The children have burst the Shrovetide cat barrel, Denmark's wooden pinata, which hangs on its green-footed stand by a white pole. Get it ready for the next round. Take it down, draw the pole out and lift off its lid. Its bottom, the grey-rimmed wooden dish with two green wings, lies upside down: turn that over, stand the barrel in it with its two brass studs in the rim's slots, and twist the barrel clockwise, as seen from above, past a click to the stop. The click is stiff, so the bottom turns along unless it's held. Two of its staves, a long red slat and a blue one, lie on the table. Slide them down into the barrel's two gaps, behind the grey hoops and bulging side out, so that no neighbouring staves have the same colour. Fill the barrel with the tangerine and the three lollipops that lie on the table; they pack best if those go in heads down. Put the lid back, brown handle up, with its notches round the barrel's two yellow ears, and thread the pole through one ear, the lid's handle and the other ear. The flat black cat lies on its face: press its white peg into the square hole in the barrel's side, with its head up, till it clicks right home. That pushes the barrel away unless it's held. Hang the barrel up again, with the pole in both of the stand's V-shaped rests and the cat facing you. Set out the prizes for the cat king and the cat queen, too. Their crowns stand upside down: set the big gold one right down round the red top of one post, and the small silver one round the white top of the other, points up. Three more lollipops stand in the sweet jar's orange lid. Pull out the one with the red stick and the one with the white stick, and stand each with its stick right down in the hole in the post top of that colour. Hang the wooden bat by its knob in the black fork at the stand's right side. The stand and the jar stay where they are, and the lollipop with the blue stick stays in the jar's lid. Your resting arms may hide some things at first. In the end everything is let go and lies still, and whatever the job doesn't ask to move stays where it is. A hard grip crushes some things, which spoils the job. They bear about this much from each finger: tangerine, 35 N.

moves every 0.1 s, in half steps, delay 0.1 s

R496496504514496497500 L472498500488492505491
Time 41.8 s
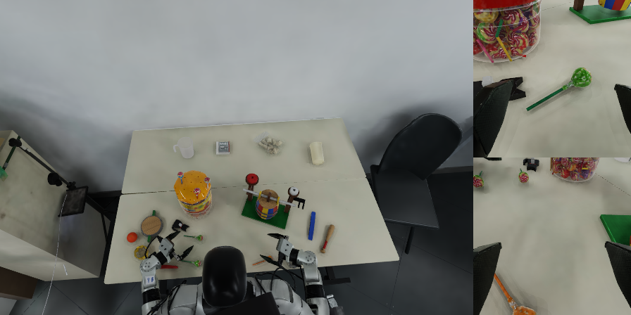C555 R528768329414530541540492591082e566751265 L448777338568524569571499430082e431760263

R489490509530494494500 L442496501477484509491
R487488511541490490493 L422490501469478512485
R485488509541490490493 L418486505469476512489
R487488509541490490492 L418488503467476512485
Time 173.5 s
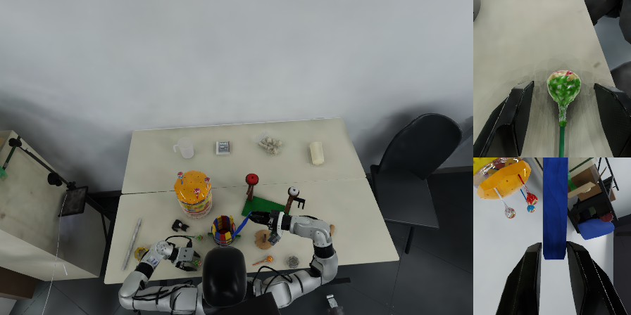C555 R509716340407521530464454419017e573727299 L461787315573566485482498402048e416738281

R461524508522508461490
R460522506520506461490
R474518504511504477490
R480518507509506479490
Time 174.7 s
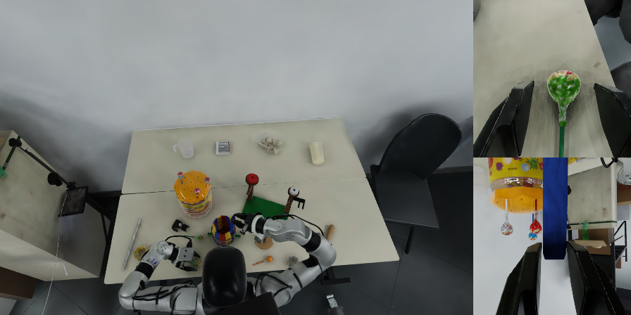C555 R496721339423548542450496414017e568713307 L461787315573566485482498402048e416738281

R491508510505504488490
R496508508502504494490
R501506510
R502502508
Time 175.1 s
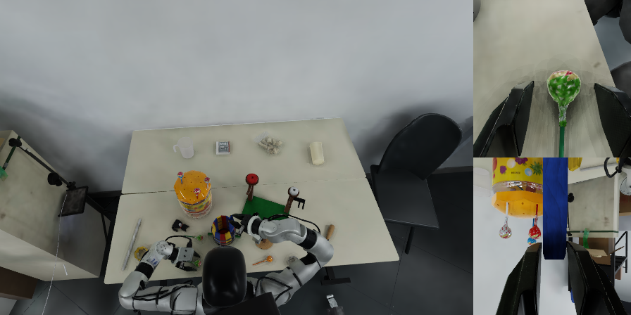C555 R495722339426551544449500414017e567712308 L461787315573566485482498402048e416738281

R502498508
R500498508
R502496508
R502496508
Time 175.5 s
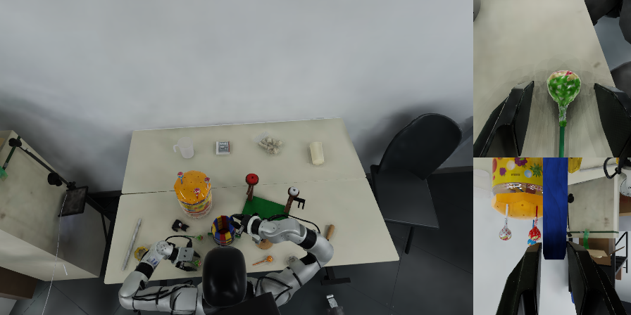C555 R495722339426551544449499414017e567712309 L461787315573566485482498402048e416738281

R500498504
hold
hold
hold
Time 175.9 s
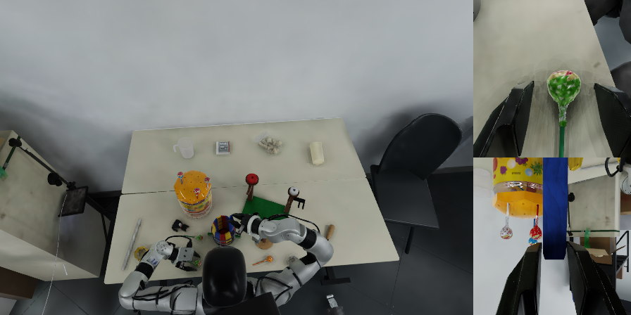C555 R495722340426551544448499414017e567712309 L461787315573566485482498402048e416738281

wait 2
R502500504
R504498506
R504498506
hold
R500504500
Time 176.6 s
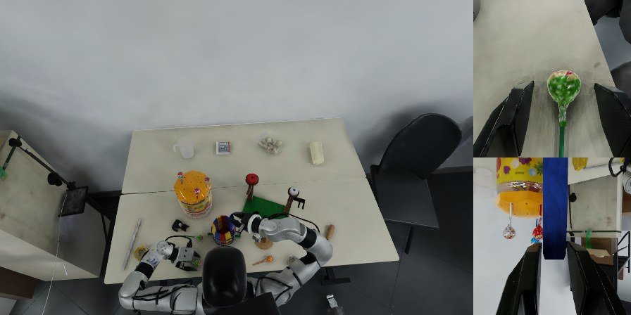C555 R495722341426551545448500415017e567713309 L461787315573566485482498402048e416738281

R500508498
R500512498
R498510496
R498510498
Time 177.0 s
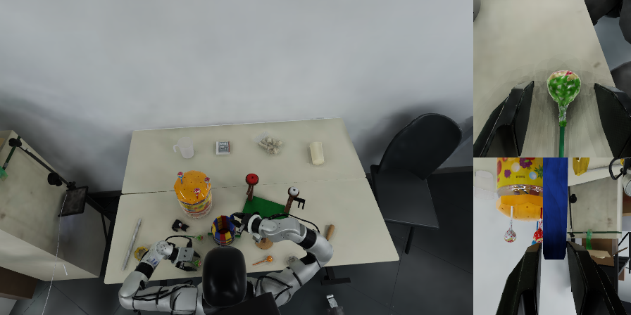C555 R496724341427551545448499415017e567714309 L461787315573566485482498402048e416738281

R498510498
R498506498
hold
hold
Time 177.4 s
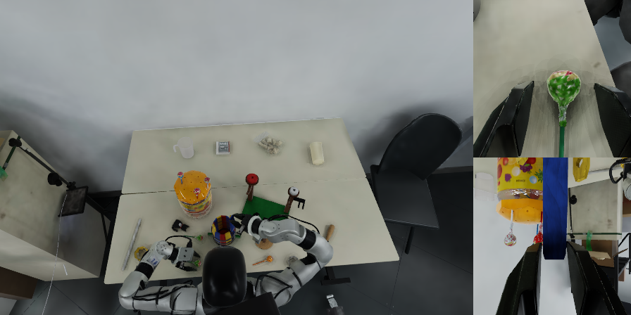C555 R496725341427551545448500415017e567715309 L461787315573566485482498402048e416738281

hold
R496508498500498500490
R494518498502498498490
R494532496
R498540498
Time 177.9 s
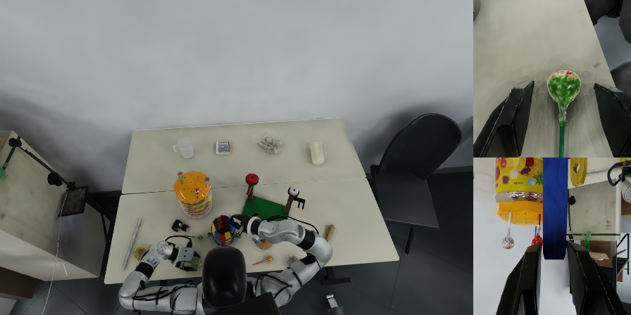C555 R495728340426551544449500414017e568717309 L461787315573566485482498402048e416738281

R500546498
R500546500
R498548500
R496550502
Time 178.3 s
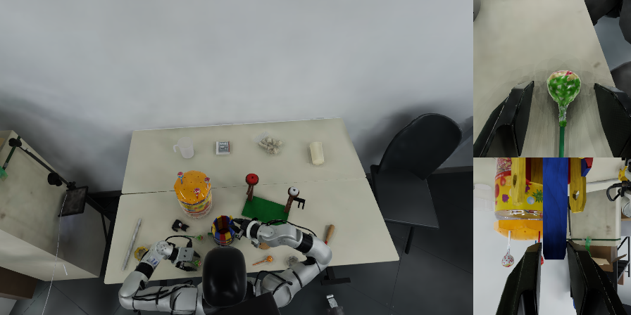C555 R495738340427552544448499415017e568723308 L461787315573566485482498402048e416738281

R498532502
R498528500
R500530500
R500534500
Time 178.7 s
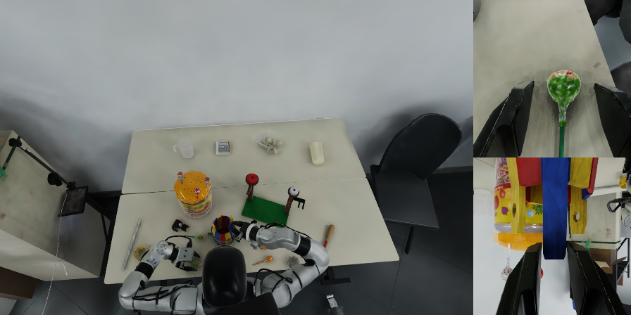C555 R494744340426551544448499415017e568729307 L461787315573566485482498402048e416738281

R500522500
R500518500
R500518498
R500522498e496524498
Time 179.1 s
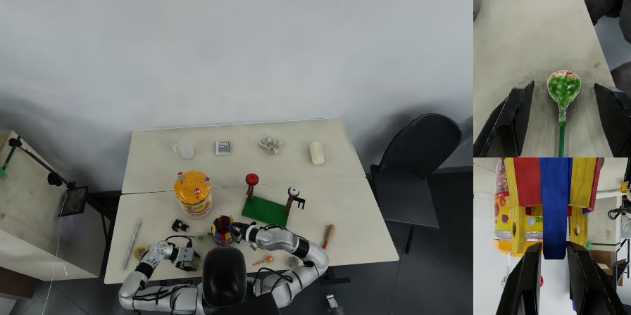C555 R494748341426551545448500415017e568732306 L461787315573566485482498402048e416738281

R500520498e496524498
R500518498
R500516498
R500514498
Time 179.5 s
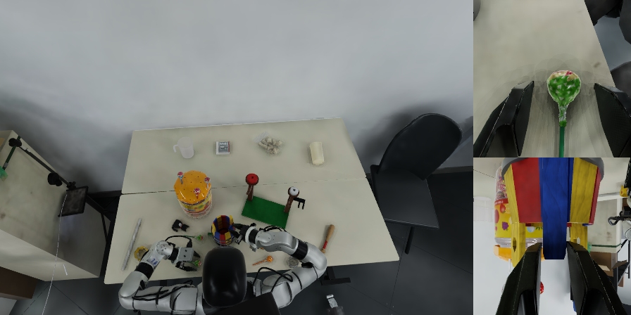C555 R494750341426550545448500415017e568736305 L461787315573566485482498402048e416738281

R500510496
R500506496
R500504494
R500502496
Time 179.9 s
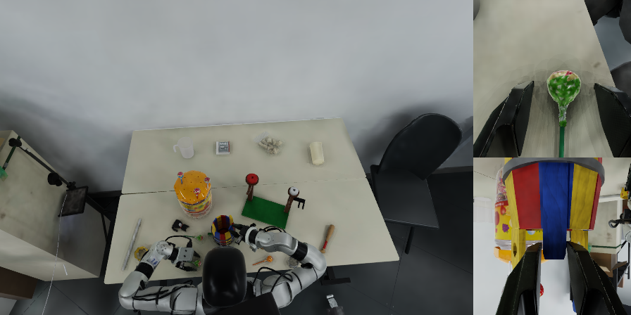C555 R494751341426550545448500415017e568737305 L461787315573566485482498402048e416738281

R500502496
R500502496
hold
hold
hold
